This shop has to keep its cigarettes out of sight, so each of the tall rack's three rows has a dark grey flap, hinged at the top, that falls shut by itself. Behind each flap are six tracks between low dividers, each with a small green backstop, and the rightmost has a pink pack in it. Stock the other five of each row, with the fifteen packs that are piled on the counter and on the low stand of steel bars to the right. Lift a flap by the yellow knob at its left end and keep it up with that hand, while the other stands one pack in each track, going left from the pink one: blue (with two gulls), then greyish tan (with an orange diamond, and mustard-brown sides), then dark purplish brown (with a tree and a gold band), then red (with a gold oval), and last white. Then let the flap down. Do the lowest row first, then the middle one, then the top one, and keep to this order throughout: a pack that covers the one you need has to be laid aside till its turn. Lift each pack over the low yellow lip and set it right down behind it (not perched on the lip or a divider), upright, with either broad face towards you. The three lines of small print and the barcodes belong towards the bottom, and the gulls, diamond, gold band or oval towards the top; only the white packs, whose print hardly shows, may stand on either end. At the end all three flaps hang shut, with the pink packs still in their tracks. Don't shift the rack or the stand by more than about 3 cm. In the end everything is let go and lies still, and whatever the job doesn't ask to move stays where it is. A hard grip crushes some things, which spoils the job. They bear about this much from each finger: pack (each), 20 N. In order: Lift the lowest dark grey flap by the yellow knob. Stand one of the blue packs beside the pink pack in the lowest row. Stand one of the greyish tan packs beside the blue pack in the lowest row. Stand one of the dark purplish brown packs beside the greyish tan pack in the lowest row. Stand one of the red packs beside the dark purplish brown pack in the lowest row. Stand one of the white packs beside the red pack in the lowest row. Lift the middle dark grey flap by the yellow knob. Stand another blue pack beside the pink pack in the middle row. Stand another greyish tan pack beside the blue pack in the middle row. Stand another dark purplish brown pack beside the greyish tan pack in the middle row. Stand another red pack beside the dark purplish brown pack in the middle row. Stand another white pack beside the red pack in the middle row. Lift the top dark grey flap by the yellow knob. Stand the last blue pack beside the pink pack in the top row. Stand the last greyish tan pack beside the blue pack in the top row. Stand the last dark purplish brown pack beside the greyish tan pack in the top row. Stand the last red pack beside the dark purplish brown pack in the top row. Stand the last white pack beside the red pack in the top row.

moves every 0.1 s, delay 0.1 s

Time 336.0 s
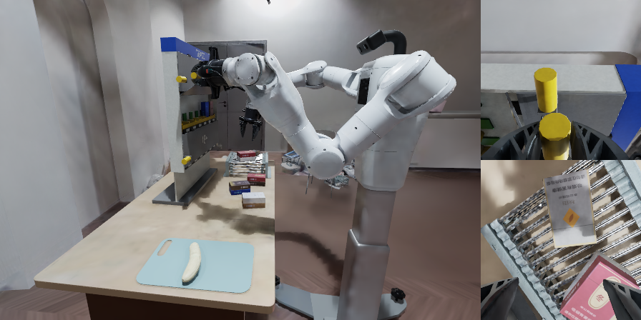C516 R509563596487599508578515439066e592479574 L460486469423500564500400500020e560545429

R508514512508493486500
R504509507506496491500
R504508506505497493500
R504507506504496492500
R504507504503496493500
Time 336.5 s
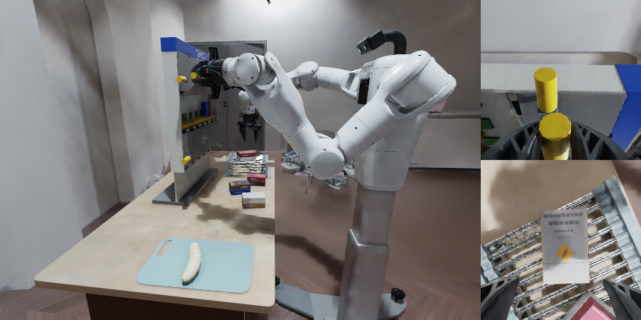C516 R513569600506598518585504448066e581481567 L460486469423500564500400500020e560545429

R502507504503498496500
R502507504502499497500
R502507503
R502507503501499498500
R501506503
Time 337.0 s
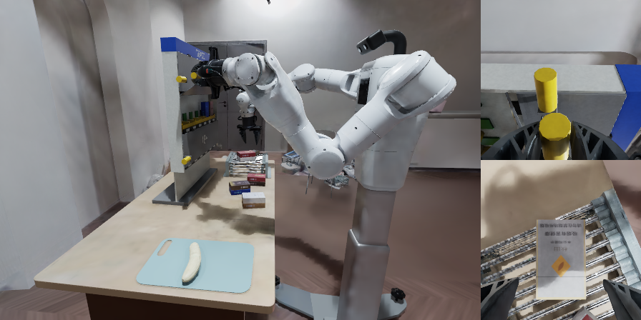C516 R514572602512597521587500451066e577484564 L460486469423500564500400500020e560545429

R500504501
hold
hold
hold
R501510503498499501509
R503520506496499502509
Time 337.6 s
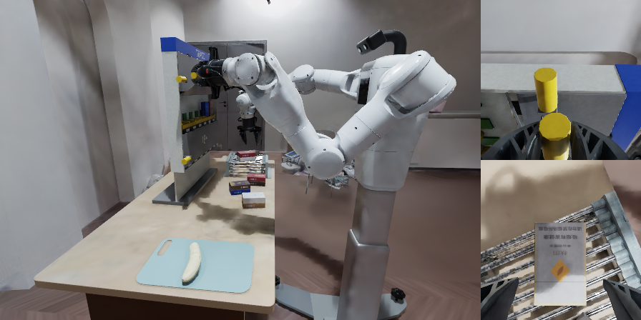C516 R514574603512597522587500451068e577486564 L460486469423500564500400500020e560545429

R505524507496500502505
R504521507497501502500
R503517505497500502500
R503514504
R502508503
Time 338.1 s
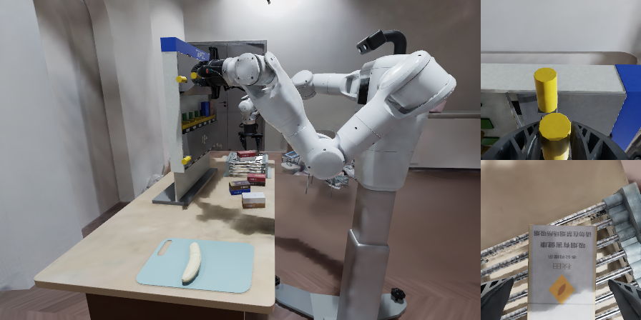C516 R516583605509598516588500452075e577492565 L460486469423500564500400500020e560545429

R501506501
R500506501
R500507501
R499507501
R499508500
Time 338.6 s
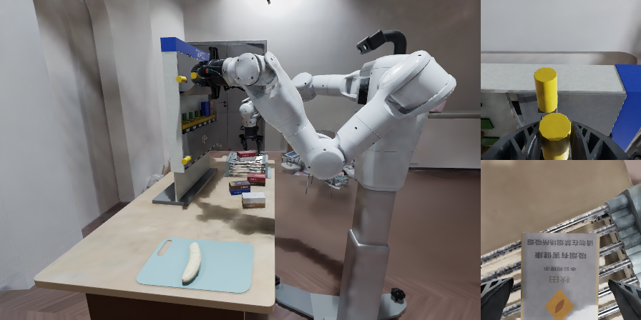C516 R517587606509598516588500452075e577494565 L460486469423500564500400500020e560545429

R500507500
R500504500
hold
hold
hold
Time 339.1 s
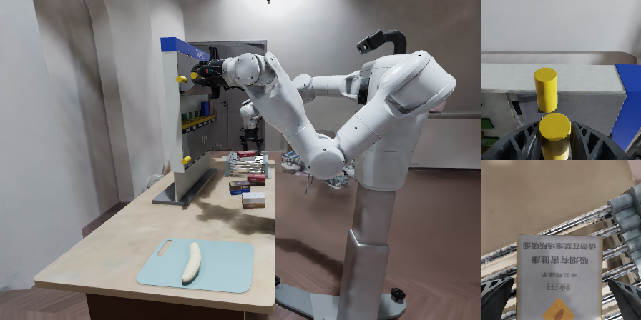C516 R517589606509598516588500452075e576496564 L460486469423500564500400500020e560545429

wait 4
R500500500499500500494
R500500500499500500494
R501500500500501500488
R500500500500500500488
R500499501500500500488
R500499502500501500488
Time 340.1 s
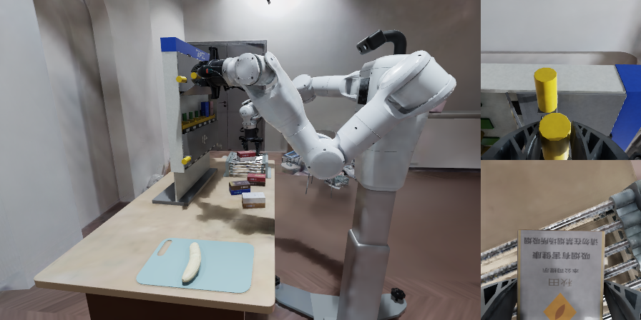C516 R516589606508598515588500452059e576496564 L460486469423500564500400500020e560545429

R501500500500500500488
R500501499500500500488
R500490500500500500494
R501480501500501501494
R502476503497503506494
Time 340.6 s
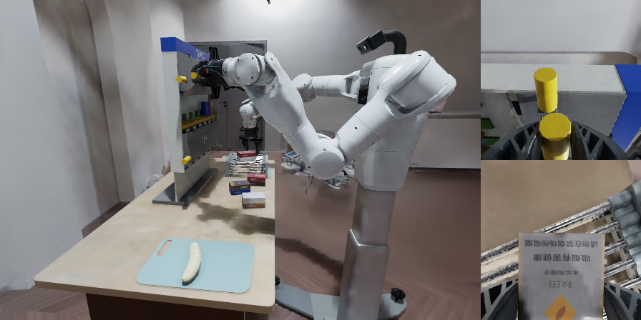C516 R516587606508598515588500452055e578494565 L460486469423500564500400500020e560545429

R504478504494505510504
R505478505493508513500
R505477504492509515500
R504474502491509516500
R504473501491509516500
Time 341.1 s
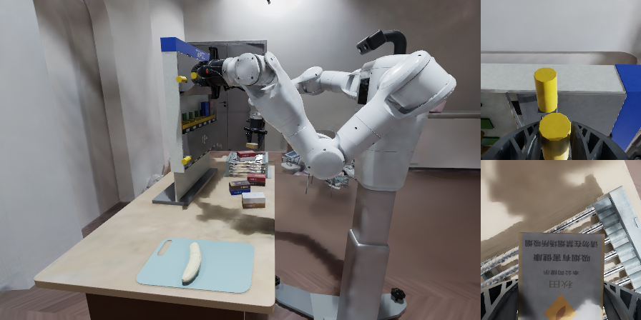C516 R519576608490599505580510441055e593486575 L460486469423500564500400500020e560545429

R501470498492509516500
R500469496492509516500
R495467490492509516500
R493467487492510516500
R488466481492509517500
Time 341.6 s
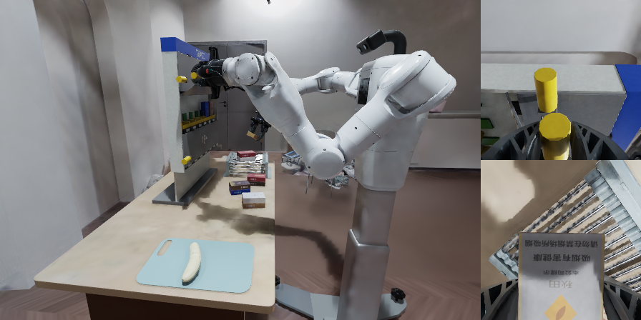C516 R519562605464593495565521427055e615486582 L460486469423500564500400500020e560545429

R486466478492509516500
R482466472492509516500
R478466468492510516500
R475468463492509515500
R473469460493509515500
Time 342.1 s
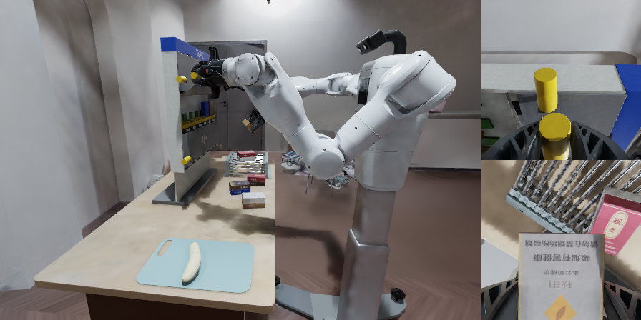C516 R510546592438578492543525413055e628490583 L460486469423500564500400500020e560545429

R477475465495507513500
R481481470496505510500
R482484473496506509500
R488490482497503505500
R488490480497502505500
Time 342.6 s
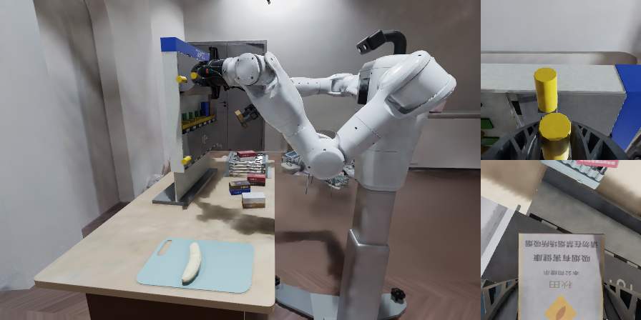C516 R498535578423563494526523406055e628491583 L460486469423500564500400500020e560545429

R482486478496505508500
R480484471496506509500
R488491481498503506500
R487491480498503506500
R482488478496506509500
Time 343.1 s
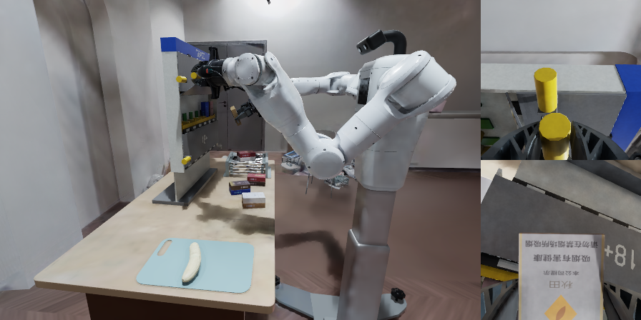C516 R491529568416554497517520403055e625489583 L460486469423500564500400500020e560545429

R480487471496505509500e481500499
R480488473495506509500e479501498
R479489471494507511500
R484493476496505508500
R483493476496506509500
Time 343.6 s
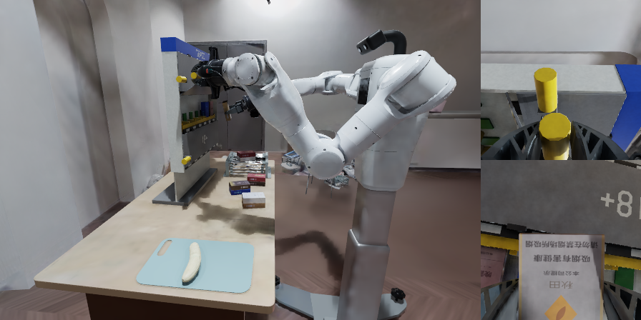C516 R480521557407536506499512401055e614488582 L460486469423500564500400500020e560545429

R480489479495508512500
R486496480496504507500
R488497487497503505500
R486494491497505506500
R486496489497504506500
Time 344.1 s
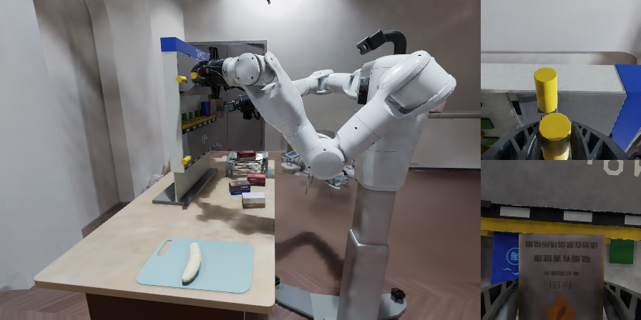C516 R472517549403522514487504401055e603488580 L460486469423500564500400500020e560545429

R490497491498502504500
R491499496
R491498499
R492498499
R492498498500501501500
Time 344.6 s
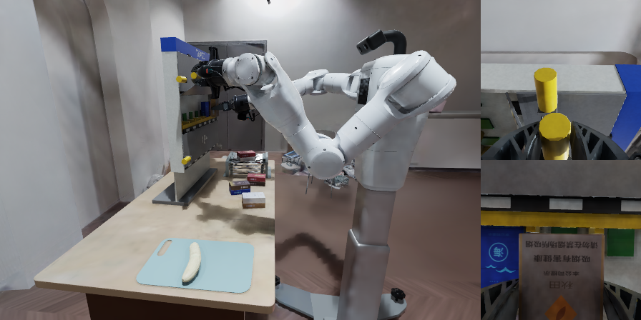C516 R467516547403518516484501401055e596488577 L460486469423500564500400500020e560545429

R492499498
R493499499e495505498
R495499500e497505499
R497500499
hold
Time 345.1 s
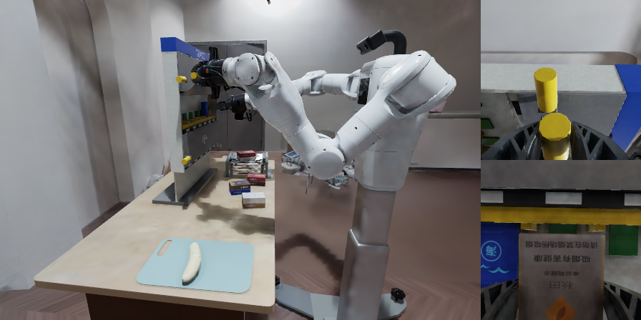C516 R464516547403518517483501402055e593489576 L460486469423500564500400500020e560545429

hold
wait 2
R493500500
R486500502
R481501503
R479501504499500500500
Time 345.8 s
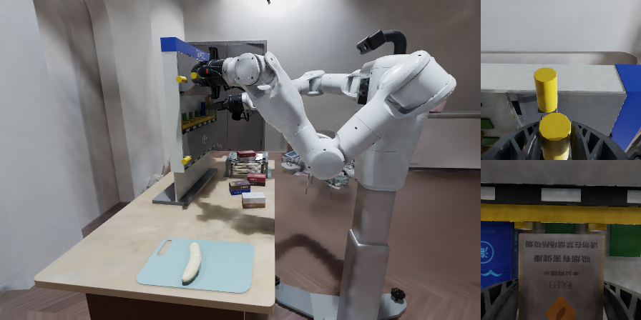C516 R461516547403517517483501401055e591489575 L460486469423500564500400500020e560545429

R480500503
R482500504
R486500503
R488501502
R492502501
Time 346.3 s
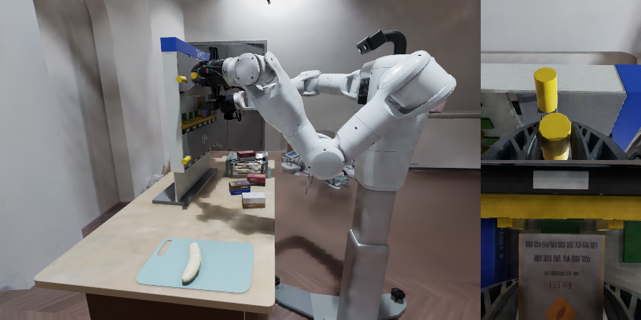C516 R452516548403517517483500401055e585489571 L460486469423500564500400500020e560545429

R495504501
R498507501
R499509500
R500507500
R500506500
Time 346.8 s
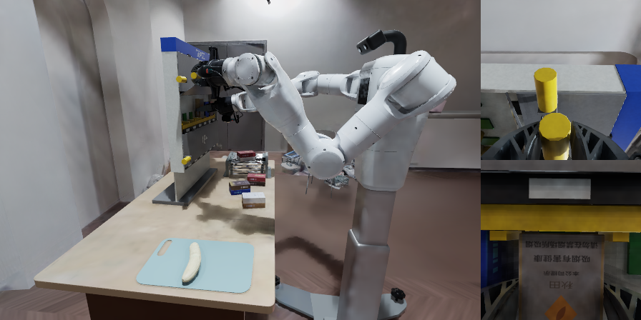C516 R450518549403518517483500401055e583490570 L460486469423500564500400500020e560545429

R500506500
R500508500
R500506500
R500505500
R500506500
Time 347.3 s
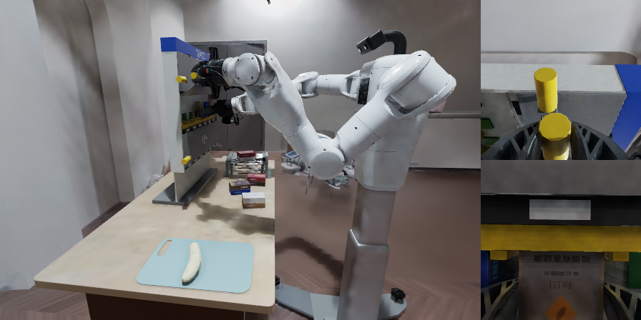C516 R450521549403518517483500401055e583491570 L460486469423500564500400500020e560545429

R501505500
R501502500
hold
hold
hold
R500500500500500500514
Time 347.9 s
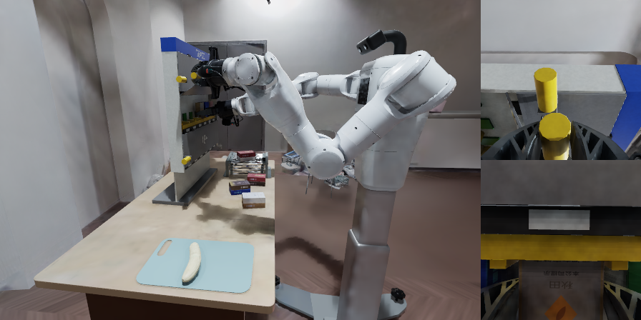C516 R450522548403518517483500401055e583492570 L460486469423500564500400500020e560545429

R500500500500500500512
R500500501500500500508
hold
R510500499
R519500497
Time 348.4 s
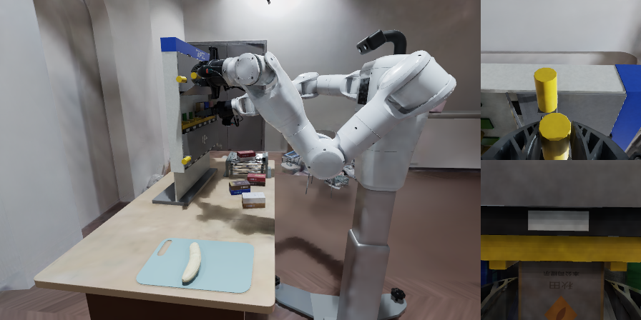C516 R450522548403518516483500401066e584492570 L460486469423500564500400500020e560545429

R526503495500499497500
R529506493500497494500
R525510493501495489500
R521513493501494485500
R519514491501493484500
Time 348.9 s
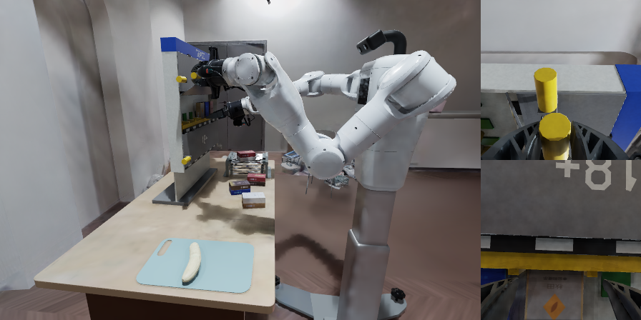C516 R463527545405530511489503401066e592490575 L460486469423500564500400500020e560545429

R520517490501493484500
R522521488500493484500
R522523487500494485500
R515516492501496490500
R514517491501496491500
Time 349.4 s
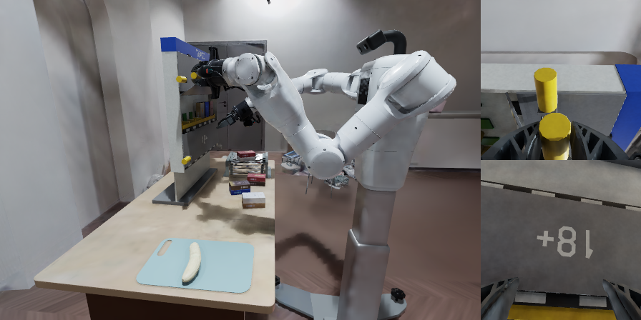C516 R473537539417555501502505400066e596487577 L460486469423500564500400500020e560545429

R518523489500496488500e500505501
R517523489500496489500e499506500
R516524489500497489500
R518527487501496488500
R517527486501496488500
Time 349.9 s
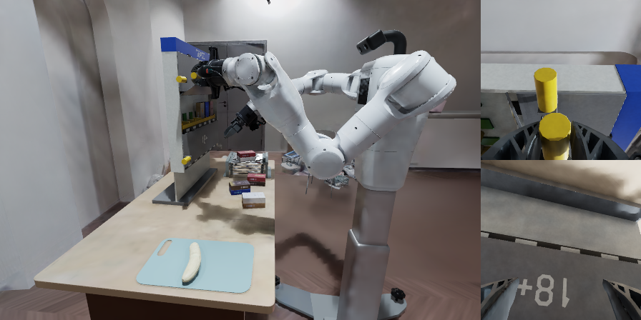C516 R482548534429570497509505401066e595488577 L460486469423500564500400500020e560545429

R517529487501497488500
R516530487502497488500
R516531487501496488500
R515531487501497487500
R515533487501497486500
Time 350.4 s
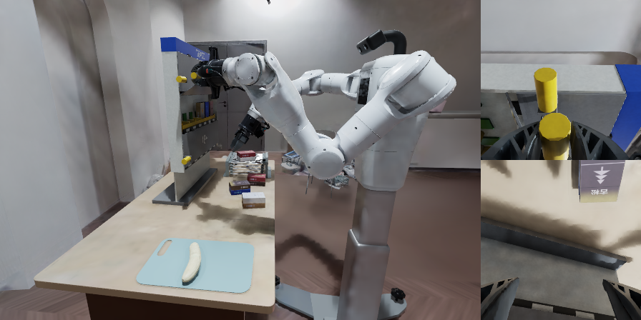C516 R489561527444583494516504401066e591488574 L460486469423500564500400500020e560545429

R513530487502497488500
R513530488502497487500
R512528489502498487500
R509524491501498489500
R507520493501498490500
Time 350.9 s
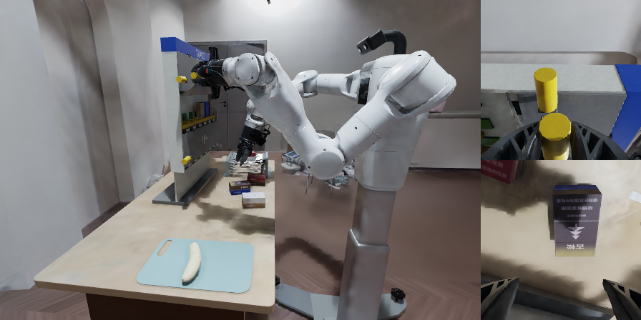C516 R497577521467594494521501402066e581490568 L460486469423500564500400500020e560545429

R505517494501499491500
R504513494501499492500
R503510496501499494500
R501508497501500497500e491493491
R501508498e492492492
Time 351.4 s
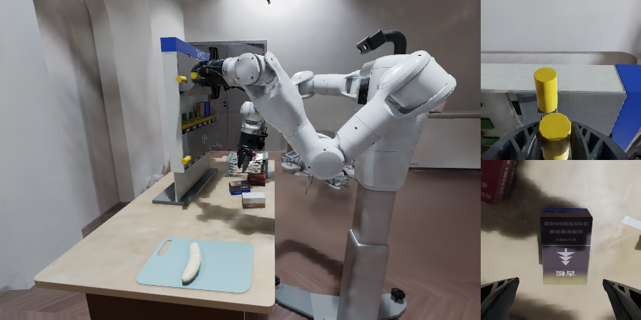C516 R499584519479598495523500403066e575491563 L460486469423500564500400500020e560545429

R500506500501499498500
R500507499
R500507498500500498500
R501507498e494495493
R501504499e495493494
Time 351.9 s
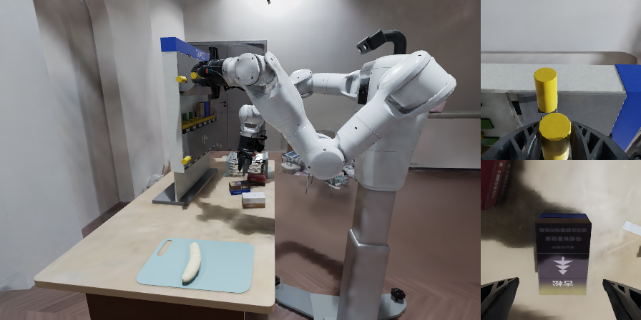C516 R499588518483598495523499403066e572490560 L460486469423500564500400500020e560545429

hold
hold
hold
hold
hold
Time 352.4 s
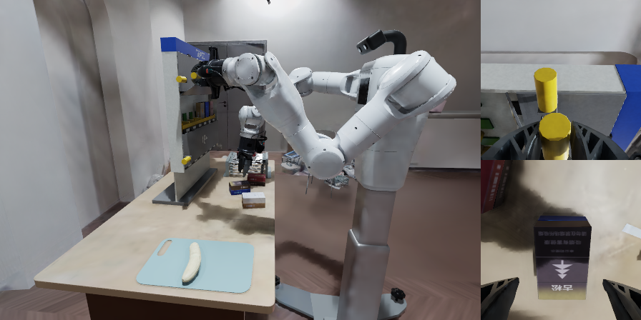C516 R500588518483598496523500403066e571489559 L460486469423500564500400500020e560545429

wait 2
R497510498500500500510
R495521497501499500510
R497526498501499499505
R499524499
R499519499
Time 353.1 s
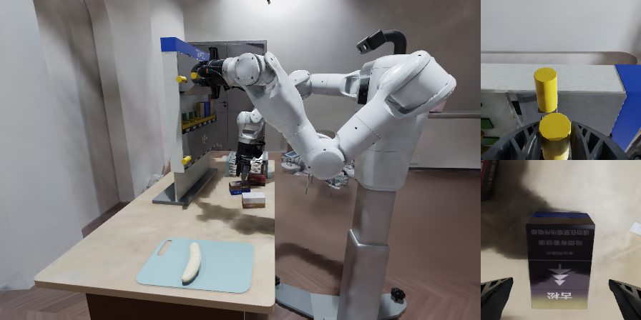C516 R497595517483598496524500403075e569492556 L460486469423500564500400500020e560545429

R499516499e494502492
R500509500e495497493
R500506502
R498506501
R499508500
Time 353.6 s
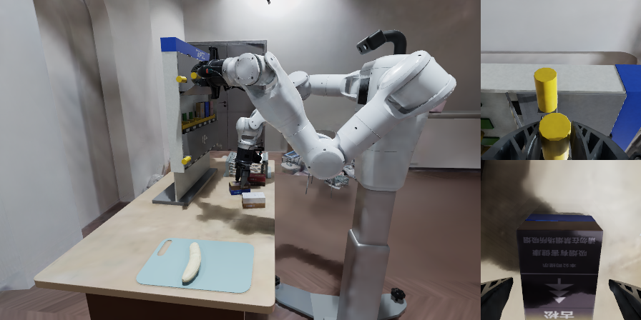C516 R497600516483599496524500403075e567493553 L460486469423500564500400500020e560545429

R500509500
R500509500
R500509500
R501506500
R501503500e498497497
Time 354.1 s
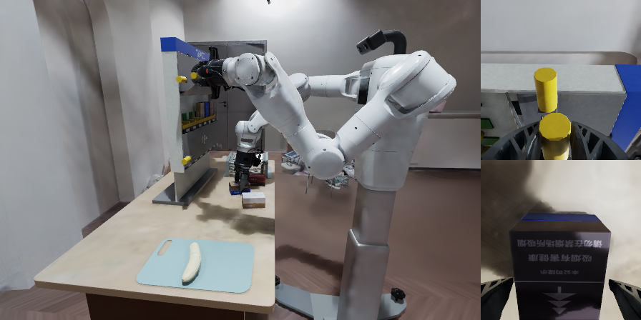C516 R496604516483599496524500403075e565495552 L460486469423500564500400500020e560545429

Re498496498
hold
hold
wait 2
R500500501500500500494
R500500501500500500494
